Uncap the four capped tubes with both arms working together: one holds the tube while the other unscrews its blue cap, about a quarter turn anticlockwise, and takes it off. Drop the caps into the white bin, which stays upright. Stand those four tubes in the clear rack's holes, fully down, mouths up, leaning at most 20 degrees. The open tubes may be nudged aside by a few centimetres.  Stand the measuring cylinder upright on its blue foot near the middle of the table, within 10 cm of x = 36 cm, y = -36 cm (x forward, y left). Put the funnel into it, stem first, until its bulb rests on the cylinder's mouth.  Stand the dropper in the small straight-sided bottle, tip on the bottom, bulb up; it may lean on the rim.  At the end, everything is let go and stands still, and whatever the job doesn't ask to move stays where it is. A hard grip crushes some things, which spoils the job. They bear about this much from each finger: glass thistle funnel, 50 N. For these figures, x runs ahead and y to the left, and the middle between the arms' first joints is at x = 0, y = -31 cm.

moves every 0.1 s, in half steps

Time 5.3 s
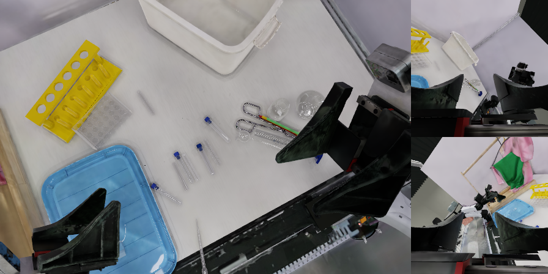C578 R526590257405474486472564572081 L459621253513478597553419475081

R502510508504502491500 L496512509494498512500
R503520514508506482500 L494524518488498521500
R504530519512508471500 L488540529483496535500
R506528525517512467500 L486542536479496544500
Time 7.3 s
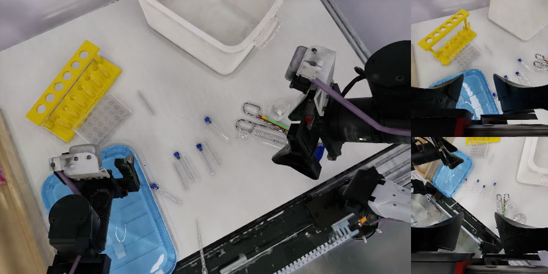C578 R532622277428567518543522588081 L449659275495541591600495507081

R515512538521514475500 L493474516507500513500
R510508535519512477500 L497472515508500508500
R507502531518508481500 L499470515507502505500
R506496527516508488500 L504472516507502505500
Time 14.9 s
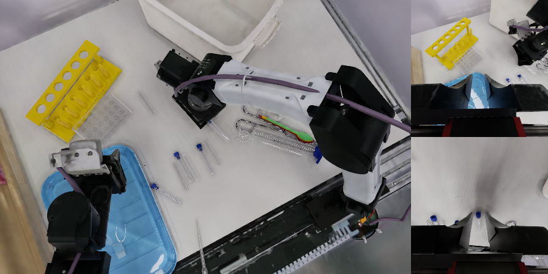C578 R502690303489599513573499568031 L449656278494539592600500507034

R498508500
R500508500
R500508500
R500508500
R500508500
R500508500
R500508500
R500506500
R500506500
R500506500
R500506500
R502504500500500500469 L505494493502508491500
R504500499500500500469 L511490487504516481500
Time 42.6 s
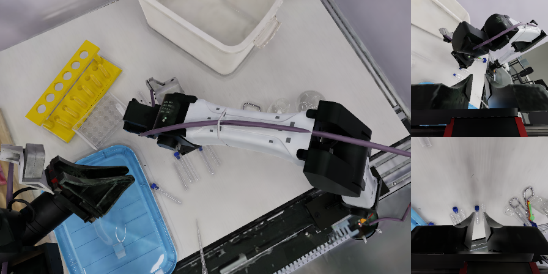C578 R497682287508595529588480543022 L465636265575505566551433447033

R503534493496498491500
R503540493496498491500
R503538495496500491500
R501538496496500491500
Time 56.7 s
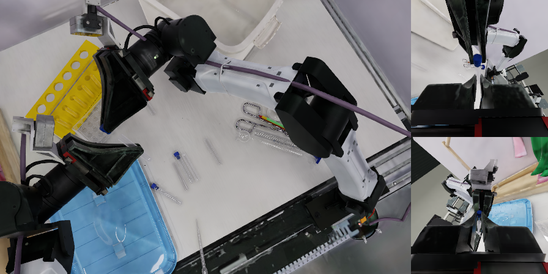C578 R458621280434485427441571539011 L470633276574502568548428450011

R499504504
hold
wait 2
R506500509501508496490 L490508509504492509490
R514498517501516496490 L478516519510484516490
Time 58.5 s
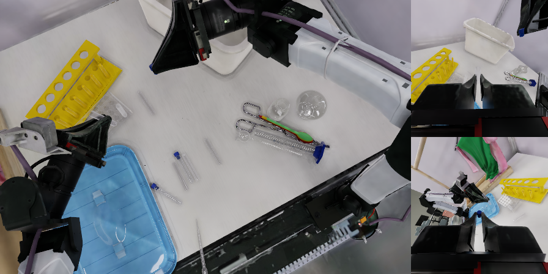C578 R479621308405509472486568572011 L449643293530507595592471473011

R561510550525524482490 L474510531519476530490
R563502551529520481490 L472506531520474532490
R558496546529516483490 L474504529519476530490
R561496550530514481490 L475508524521476530490
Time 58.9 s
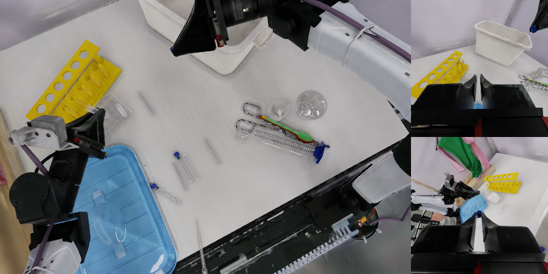C578 R487625319404522485502563578011 L445647297518505598597484483011

R562502547530512479490 L478512521522474532490
R559506542528508477490 L482512519521476530490
R560518546525506474490 L491514514518480525490
R560534548521504468490 L494510508515484521490
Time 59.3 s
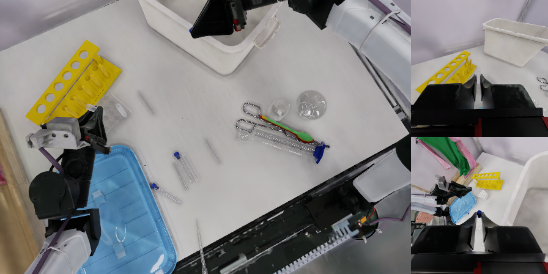C578 R494625327405531494512553584011 L442652300508502600600494492011

R553546545517504467490 L499508504512488518490
R555562543514502462490 L502520502505494513490
R554566541513500460490 L505532503500498508490
R547552534512498464490 L506534501497500505490
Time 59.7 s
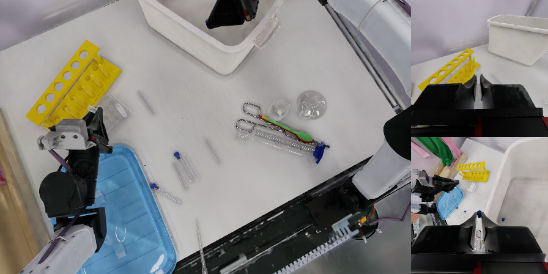C578 R503633337413549501525542587011 L441658301502502600600500498011

R546548529511496467490 L510536500495500503490
R541544519507496468490 L512528497495502503490
R535538517506496472490 L512522497
R530534514504496474490 L514520499497504503490
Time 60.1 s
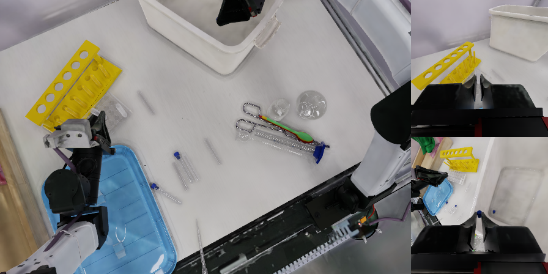C578 R507639342420560503530536588011 L440663301502506600600499499011

R522522505502496483490 L514512499
R519516504503496485490 L514510499
R517512502504496489490 L514510499499504504490
R513508505504496489490 L514514497
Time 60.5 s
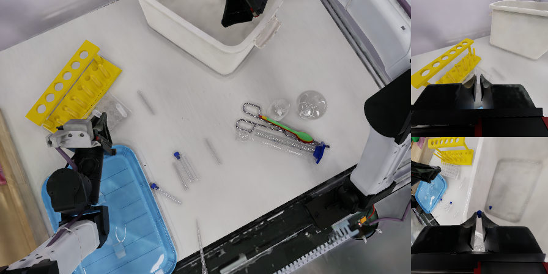C578 R510643344426567504533532589011 L440666300502508600600499499011

R513510505502496489490 L514512497498504502490
R512510506502496489490 L514510497
R510508500501496494490 L514510499498504502490
R507502496 L514512499
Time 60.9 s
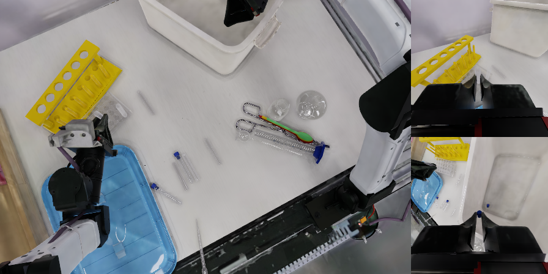C578 R512645345429571504535530589011 L440668300502510599600499499011

R503496495 L514508499
R501496496 L514504499
R501494496 L514496499
R499494496 L512492499
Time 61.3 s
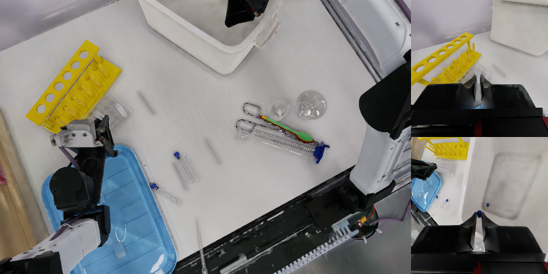C578 R512645345430571504534530589011 L440670300502512599600499499011

R499494496 L514494499
R499494496 L514494499
R499496496 L512494499
R500496498 L508494500
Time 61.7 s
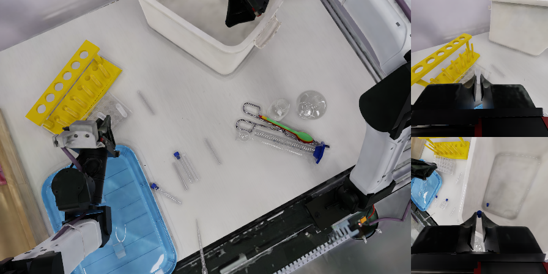C578 R512645345430571503534529590011 L441669300503511599600500497011

R498496498 L504496501
R498496498
R498496498
hold
R497498497
hold
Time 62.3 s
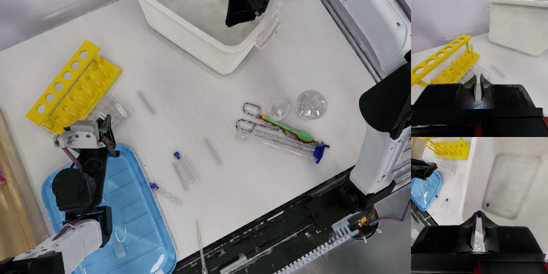C578 R512644345430571503533529590011 L442669300503510599600500497011

hold
hold
hold
hold
R500500500500500500525 L500504500
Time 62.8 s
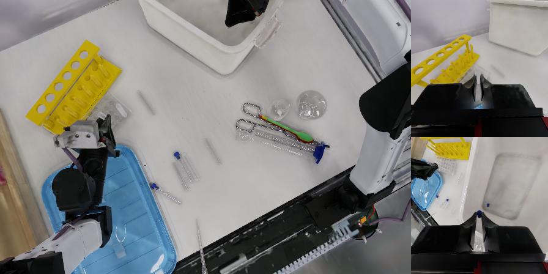C578 R512644345429571503533530590012 L442669300503510599600500497011

R500500500500500500525 L500506500498500500490
R491480479497504495522 L500508500
R485460460495510489500 L500510498496500499490
R483452455495510489500 L500510498
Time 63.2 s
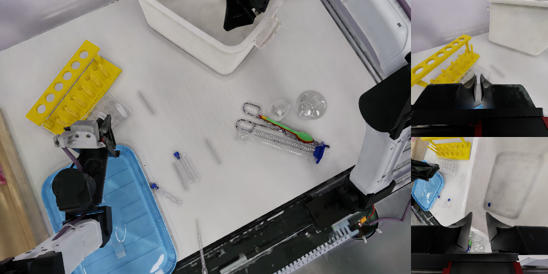C578 R511643343430571502535531588035 L442669300503510599600500497011

R476454438496514484500 L500512498
R474462422496518481500 L500514498
R474464414497522478500 L500516498
R485472434498520482500 L500516498
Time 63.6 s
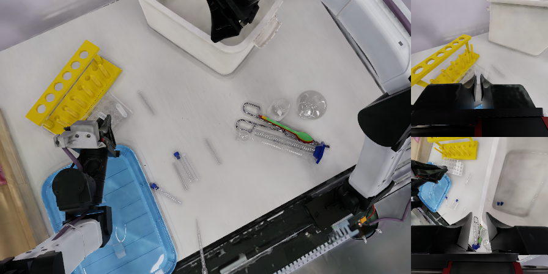C578 R505637332434575503539531587035 L442669300503510599600500497011

R488498437497522480500 L500516498
R488520439495524479500 L500516498496500499490
R482536432494526475500 L500516498
R479520452502522483500 L500514498
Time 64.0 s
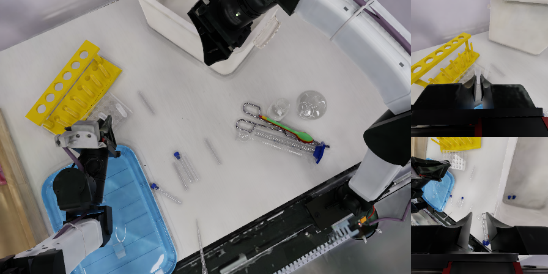C578 R502640320442582502548532582035 L442670300503511599600500497011

R473516455507522486500 L500514498
R475520461507526486500 L500514498496500499490
R473530453507528484500 L500514498
R476522467508522488500 L500512498
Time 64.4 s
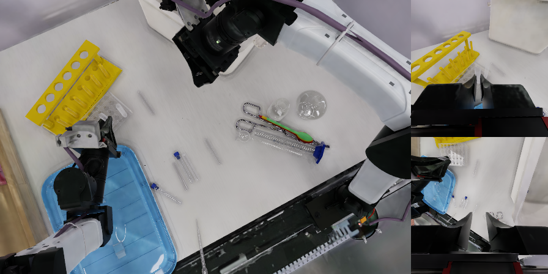C578 R497644311449586504555529578035 L442671300503512599600500497011

R475530463508522488500 L500512500
R476532467509524488500 L500514500
R472542459509528484500 L500516500496500499490
R479530470509524488500 L500510500
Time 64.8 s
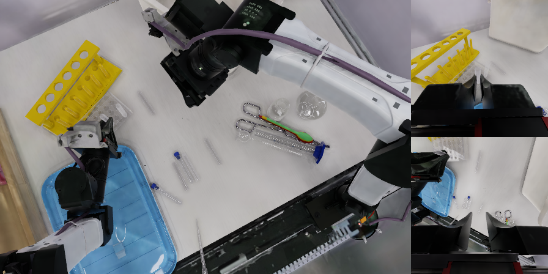C578 R493650302456589506562526574035 L442673300503513599600500497011

R474536467509522488500 L500508502
R477550470509524486500 L498510502
R475564465508528482500 L498512502496500499490
R480558476509524484500 L499508504
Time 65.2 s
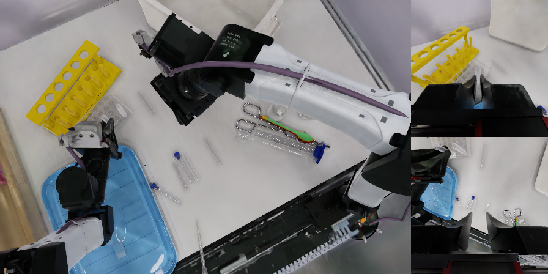C578 R490655294461592508568523570035 L442674300503515599600500497011

R475568471508522482500 L499506504
R478576474508524482500 L499508504
R477584470508526480500 L499510506
R485572481508524482500 L499508506
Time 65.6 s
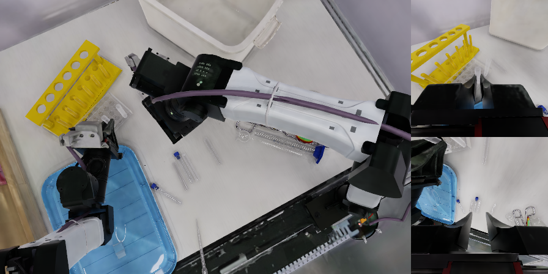C578 R486663287468594509574518565035 L442675299503516599600499497011

R485572479508522482500 L499504506
R488570484511522483500 L498500509500500500490
R489570486511520483500 L498502509
R491568490511520483500 L498502509
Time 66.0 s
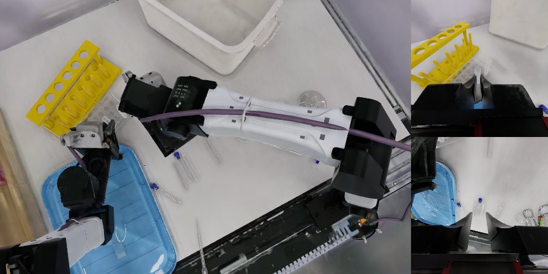C578 R483671282475596510579514560035 L442677299503517599600499497011

R496556493511516485500 L498502509
R498548498511514487500 L498496509
R499540506512512489500 L498492511
R500538510512510491500 L498492511
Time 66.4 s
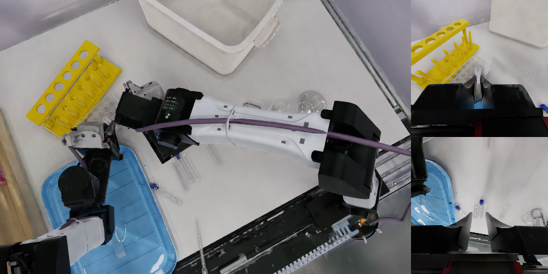C578 R482677280480597511582511556035 L442677299503518598600499497011

R500536510512508491500 L498492511
R500534508512506491500 L498492511
R501534506512506491500 L498492509
R502536508512506491500 L499492506
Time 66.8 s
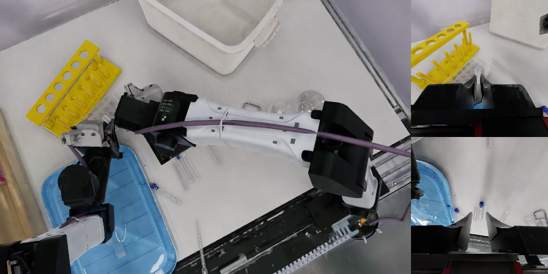C578 R482680280482598511583509555035 L442677300503517599600499497011

R502528508512506491500 L499496504
R502524510513506493500
R505518511513504493500
R503514512513504493500
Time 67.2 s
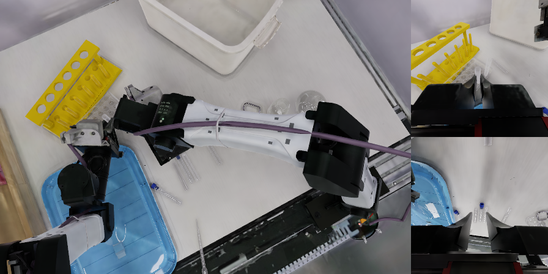C578 R482681279483598511584509554035 L442676300503516599600499497011

R505514511513502495500
R503514512513502495500
R502512510513502495500
R504512509509502496500
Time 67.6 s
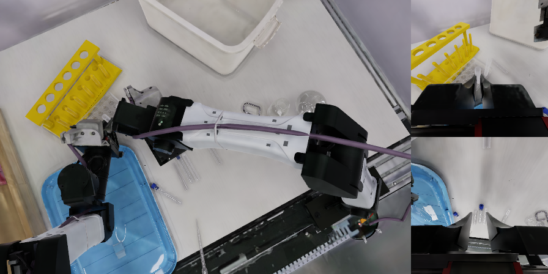C578 R482682280484598515584506554035 L442676300503516599600499497011

R506508507505502497500
R505504505
R505502503
R504502499
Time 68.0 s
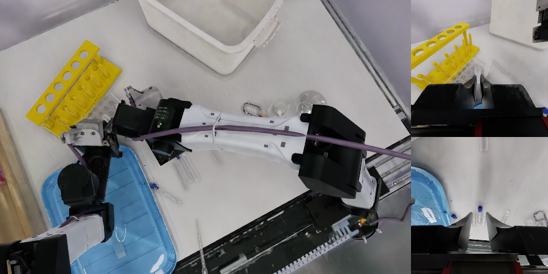C578 R482683281485597517584504553035 L442677300503516599600499497011

hold
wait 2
R502510500499500496500 L500500498498500500524
R502518500 L500500498498500500524
R502524500497500495500 L500500498498500500521
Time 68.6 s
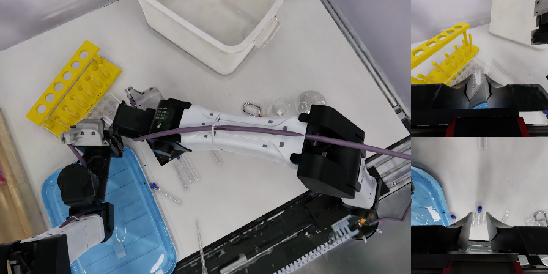C578 R482684281486598517584503553035 L442677300503516599600499497032

R500522500497500495500
R500522498497500495500
R497518497
R495512497
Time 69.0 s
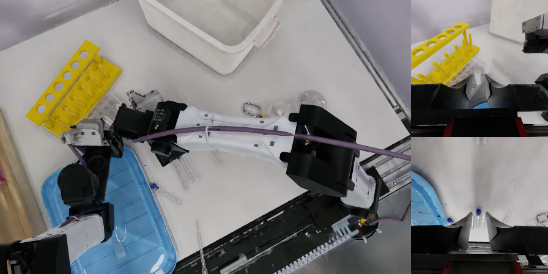C578 R483688280489598516585501553035 L442677300503516599600499497033

R494512499500500498500
R494514499499500496500
R496514499 L500496500
R494508501 L500494500
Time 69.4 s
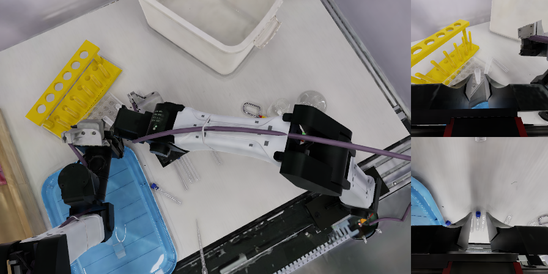C578 R484690280491598516585499553035 L442678300503518598600499497033

R492500502 L500492502
R492500502 L500492502
R492500502 L500494502
R493500504
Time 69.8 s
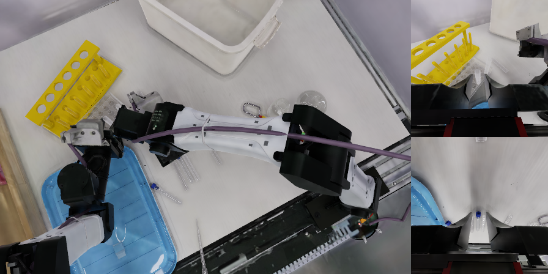C578 R483690280491598516585499553035 L442677300503517598600499497033

R495498503
hold
hold
hold
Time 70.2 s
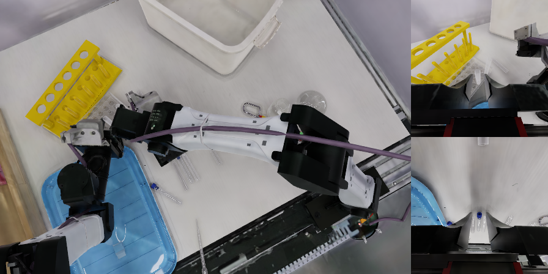C578 R482690281491598516585500553035 L442677300503517598600499497033

R502500500500500500465 L500476484499504496500
R502498498500500500465 L501452467498508490500
R502498498500500500478 L509434451495518479500
R502498498500500500490 L516438437489526470500
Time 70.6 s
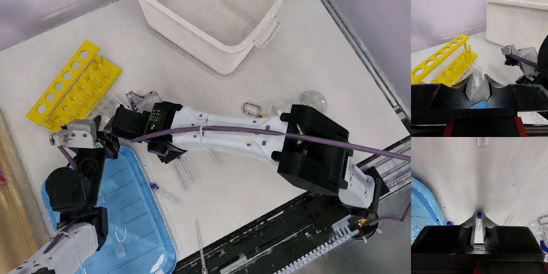C578 R482690281491598516585499553012 L443667299507513599600499493033

R500470500503498503490 L528466426478532460500
R498442500506496507490 L541492421469538456500
R494412499514492515490 L550508421465538455500
R487384499520488524490 L551514425467536456500
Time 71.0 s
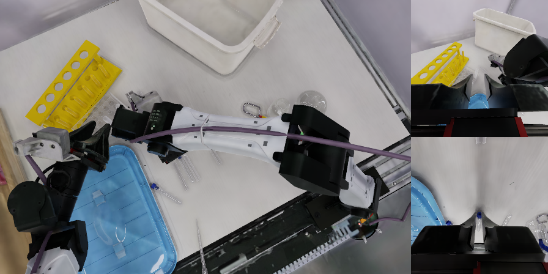C578 R483688281491598517584499554012 L445652290525512596596483478033

R479366499526484531490 L546516432468532460500
R479362499528482533490 L540512433471530462500
R482376500529482528490 L536508434471530462500
R484396502528482524490 L533500437473528463500
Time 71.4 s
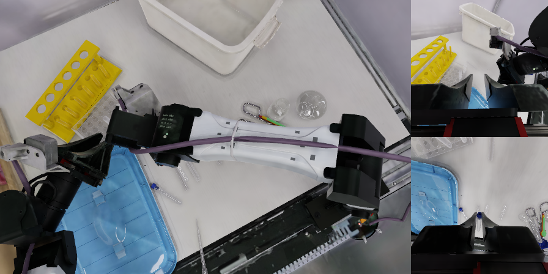C578 R479670279475593527580504559012 L449649283539514591589468467033

R480398501529482526490 L533494439475530463500
R474390502529482530490 L532486441477530462500
R470384503530482532490 L528482444479528464500
R466376504530482534490 L526474445482528465500
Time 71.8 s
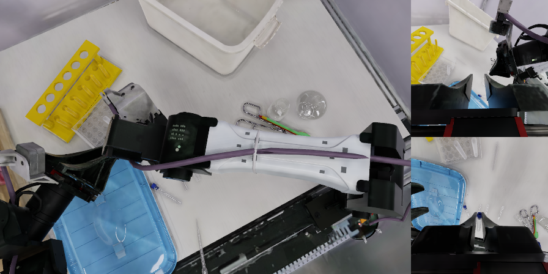C578 R477660278467588534576504565012 L452645276550514585580455460033

R462372505532482534490 L528468444482530465500
R460372505532482534490 L527468447482530465500
R451354503536480539490 L533460445479532462500
R447338500539478544490 L540454442478536458500
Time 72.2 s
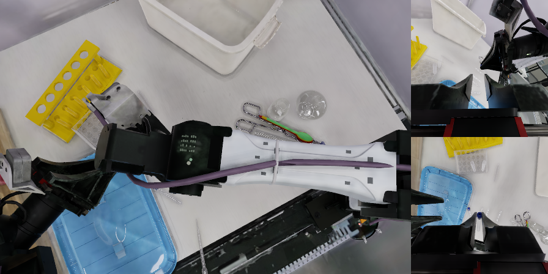C578 R473649278456580540570502572012 L456639270562509578568444453033

R458362504533482538490 L533468456480528466500
R458370504531484536490 L541478480482526467500
R460384505528488533490 L546486506486522473500
R466402504523490528490 L538492514489516478500
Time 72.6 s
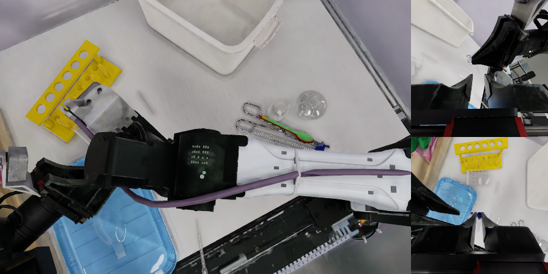C578 R467636277443568546563500578012 L462633266573504569552431449033

R474418504516494525490 L540500522490512484500
R482438502511496520490 L531500526494504491500
R489446505508496519490 L528504533495502495500
R489448505508496519490 L522508534495498495500
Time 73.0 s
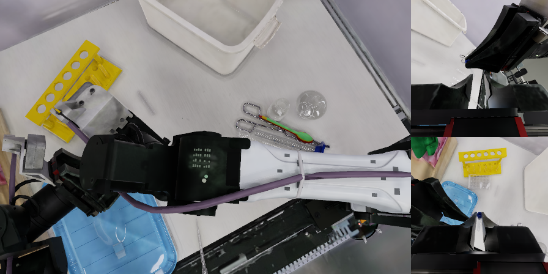C578 R466633277441566547562499579012 L468632267577501564546429447033

R489448505508498517490 L511512530493494495500
R491450504506498517490 L506514527493494495500
R494454501506498515490 L506514527493494495500
R496460501503498514490 L509512529493494497500
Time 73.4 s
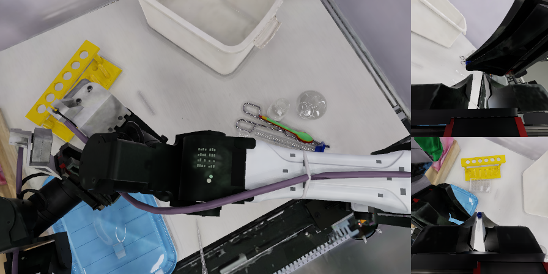C578 R465629277437561548561500579012 L470632270576501564546429447033

R498474500502500508490 L511514528493494497500
R498494498 L510514526493496497500
R498510498 L505516523493496497500
R498514498 L501518520493496495500
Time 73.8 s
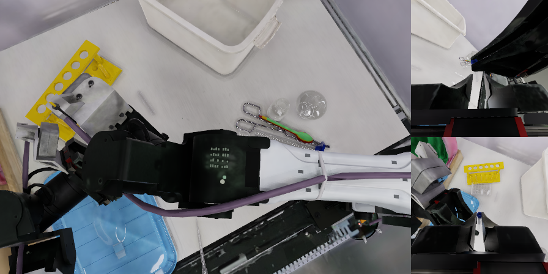C578 R465625277434558549561502579012 L472631272576501564546429447033

R498516498 L498516517493494497500
R498518500 L497514515493496497500
R498518500 L499516513493496497500
R500518500 L499516513493496497500
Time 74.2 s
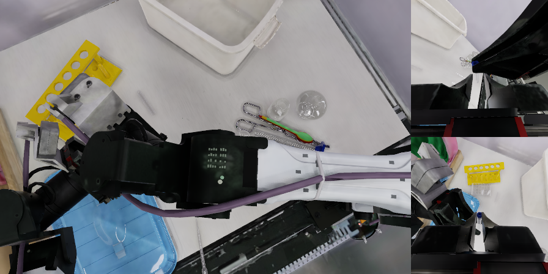C578 R464625277435558549561502579012 L472632273576501565546429448033

R502514500 L498516511493498497500
R504508499 L499510506
R504504499 L499504504
hold
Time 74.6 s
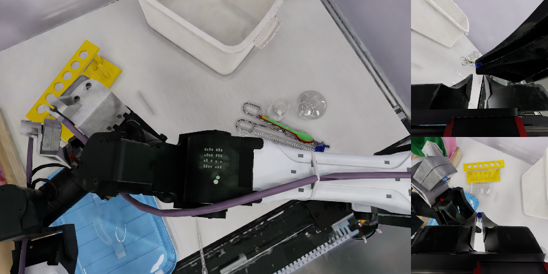C578 R464626277436559548561501579012 L472634274575503566546427450033

hold
hold
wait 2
L502498498500500500466
L502498498500500500466
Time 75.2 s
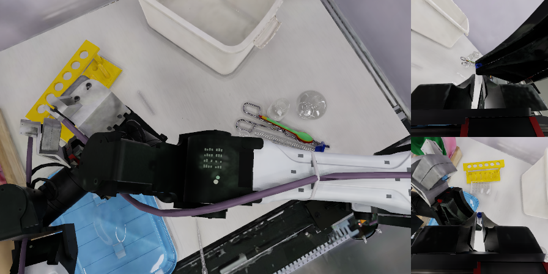C578 R464627277436559548561501579011 L472634274575502566546427450016

L502498498500500500479
L500498498500498500490
R500500500492490508490 L500498498500498500490
R500500500485480514490 L500498498500498500490
R499500496476468522490
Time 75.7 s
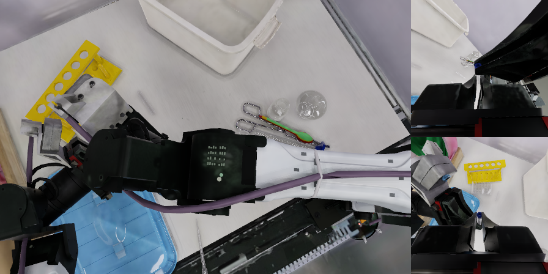C578 R464627278433559545559506581011 L472634274575503566546426450010

R498496492471458525490
R496496491469454526490
R496496491471452525490
R495496489471452527490
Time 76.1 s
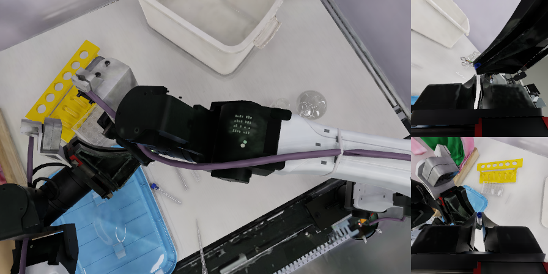C578 R464627278420555524543525586011 L472634274575503567546426451010

R497496488471452527490 L499498496
R497498488472452529490 L501498496
R499498488472450529490 L501500496
R499500488472450529490 L503500495
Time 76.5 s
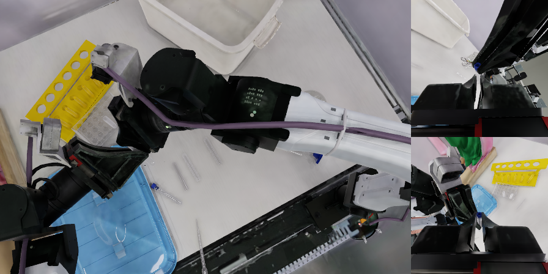C578 R464627278411546500523544587011 L472633274574503567547426451010

R499498488472450529490 L503500495
R500500490472452529490 L503500495
R500504492470452529490 L502506498
R499508494470454529490 L502508498
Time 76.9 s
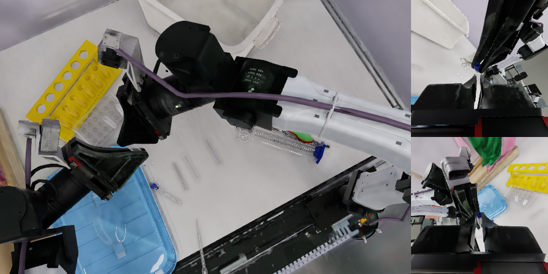C578 R464626277409533476499558582011 L472633274574502567547427450010

R501508494470454529490 L502508500
R499504496470454531490 L502506500
R499500496470456531490
R498498498472458531490
